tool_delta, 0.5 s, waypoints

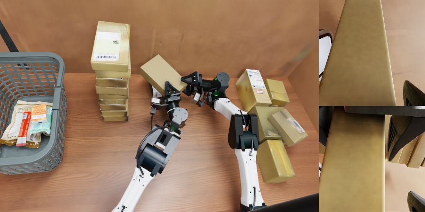R 200 764 617, -100 -5 -2, 5 -98 -17, 77. L 136 773 590, -30 -15 94, 3 -99 -15, 67. Camera 921, 11 84 53, 99 -13 0

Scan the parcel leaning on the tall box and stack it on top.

R511503404503470532507 L500505497500500503444
